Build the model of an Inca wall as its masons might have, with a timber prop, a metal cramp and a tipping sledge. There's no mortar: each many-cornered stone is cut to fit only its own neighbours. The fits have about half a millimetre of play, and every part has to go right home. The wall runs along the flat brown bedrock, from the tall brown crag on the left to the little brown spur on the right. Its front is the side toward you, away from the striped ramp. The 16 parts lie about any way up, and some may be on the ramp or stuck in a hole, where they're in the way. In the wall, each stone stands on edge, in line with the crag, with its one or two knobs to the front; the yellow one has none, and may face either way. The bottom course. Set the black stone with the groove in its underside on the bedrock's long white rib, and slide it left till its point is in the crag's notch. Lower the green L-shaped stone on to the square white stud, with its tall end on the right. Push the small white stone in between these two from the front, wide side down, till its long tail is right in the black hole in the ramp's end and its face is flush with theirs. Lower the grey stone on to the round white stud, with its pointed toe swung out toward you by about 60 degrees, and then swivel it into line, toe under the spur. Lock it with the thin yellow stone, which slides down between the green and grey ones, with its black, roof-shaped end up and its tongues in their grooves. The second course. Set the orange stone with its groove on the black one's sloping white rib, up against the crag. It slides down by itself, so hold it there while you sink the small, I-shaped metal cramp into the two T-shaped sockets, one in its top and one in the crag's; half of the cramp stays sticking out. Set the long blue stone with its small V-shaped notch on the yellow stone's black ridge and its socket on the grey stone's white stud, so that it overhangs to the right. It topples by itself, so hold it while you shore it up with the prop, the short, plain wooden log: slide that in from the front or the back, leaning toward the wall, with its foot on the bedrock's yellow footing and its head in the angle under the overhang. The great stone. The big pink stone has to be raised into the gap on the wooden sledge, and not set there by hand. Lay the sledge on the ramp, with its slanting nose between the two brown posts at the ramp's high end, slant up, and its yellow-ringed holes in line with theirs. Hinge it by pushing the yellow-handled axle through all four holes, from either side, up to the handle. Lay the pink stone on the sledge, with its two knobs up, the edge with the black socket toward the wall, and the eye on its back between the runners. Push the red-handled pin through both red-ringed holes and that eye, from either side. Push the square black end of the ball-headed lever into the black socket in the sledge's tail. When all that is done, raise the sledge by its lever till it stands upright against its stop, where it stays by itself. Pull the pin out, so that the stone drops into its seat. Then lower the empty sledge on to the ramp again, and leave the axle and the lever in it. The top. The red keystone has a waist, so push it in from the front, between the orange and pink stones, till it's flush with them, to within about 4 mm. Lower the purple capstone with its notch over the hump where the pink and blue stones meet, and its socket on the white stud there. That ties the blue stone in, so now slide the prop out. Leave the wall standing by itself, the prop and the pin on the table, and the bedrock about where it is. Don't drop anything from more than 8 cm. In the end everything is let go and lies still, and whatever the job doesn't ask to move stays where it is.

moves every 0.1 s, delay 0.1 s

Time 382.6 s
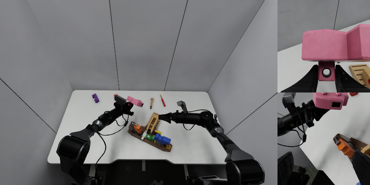C550 R536676352414541530551573546078 L494695386559541570578492438020

L539490468508523498490
L534491472506520498490
L535491468506521498490
L536492463506523499490
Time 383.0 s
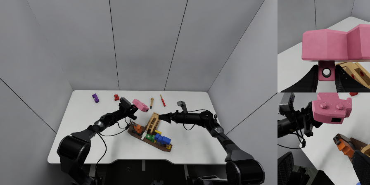C550 R536676352414541530551573546078 L503694380570539560566499425020

L530492468505520497490
L530494464504520497490
L527495464503520497490
L527496464503520498490
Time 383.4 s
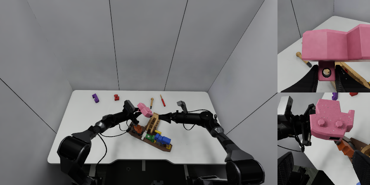C550 R536676352414541530551573546078 L510693372578538550552505415020

L521495471502516497490
L518496473501514497490
L516496474500513497490
L515496474500513497490
